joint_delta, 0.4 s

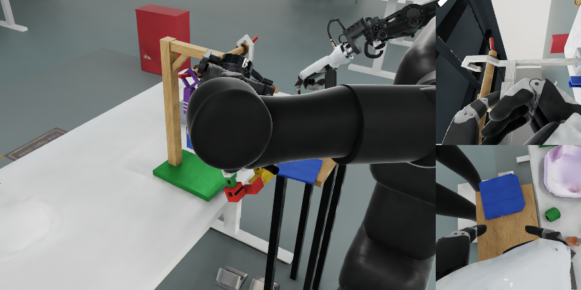R joints 29 -75 35 112 -60 7 -19, 339 -288 155, -8 52 -85, 99 -7 -14, 52, tips -3 91 204, -5 167 212, -16 119 142, -33 122 143, -50 129 144. L joints -80 45 -4 -106 -74 29 11, 414 23 312, 61 -77 18, 17 -9 -98, 18, tips 40 112 198, 44 155 201, 41 120 137, 59 123 134, 77 131 132. Camera -9 727 686, 46 -70 -55, -83 -55 1

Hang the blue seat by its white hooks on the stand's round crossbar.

Rt500500500i500500500 L501462529569529455521482t500500500i500500500
